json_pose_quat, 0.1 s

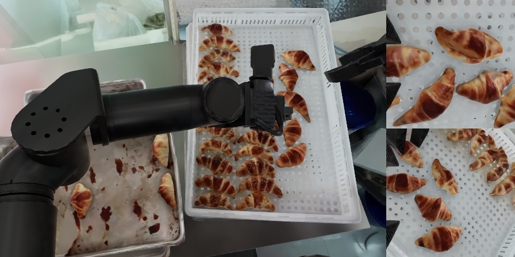R 496 -331 358, 23 40 -89, 61 -77 -19, 63. L 444 -205 233, 23 -39 -89, -21 -91 35, 46. Camera 165 36 921, 36 -3 -93, -10 -100 0
{"right": {"position": [0.496, -0.331, 0.358], "rotation": [0.158, -0.925, -0.298, -0.175], "gripper": 0.063}, "left": {"position": [0.444, -0.205, 0.233], "rotation": [0.192, 0.968, -0.082, 0.138], "gripper": 0.046}}

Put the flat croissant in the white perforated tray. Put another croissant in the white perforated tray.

{"right": {"gripper": 0.064}, "left": {"position": [0.443, -0.205, 0.233], "rotation": [0.191, 0.969, -0.082, 0.137], "gripper": 0.047}}
